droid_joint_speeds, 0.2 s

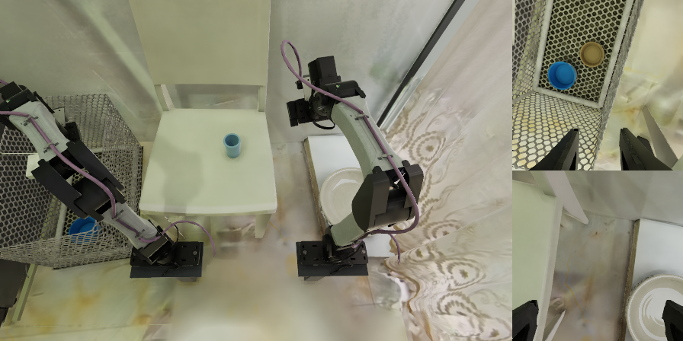R joints 13 87 81 -54 0 0, 369 -167 548, 49 11 -87, 22 -97 0, 83. L joints 45 100 92 -67 0 22, 267 519 513, 18 19 -97, 39 -91 -11, 27. Camera -172 -3 1232, 46 -2 -89, -1 -100 2

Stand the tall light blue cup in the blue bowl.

[0.01, 0.01, 0.01, 0.00, 0.00, 0.01, 0.06, -0.74, -0.26, -0.03, -0.21, -0.01, -0.45, 0.69]
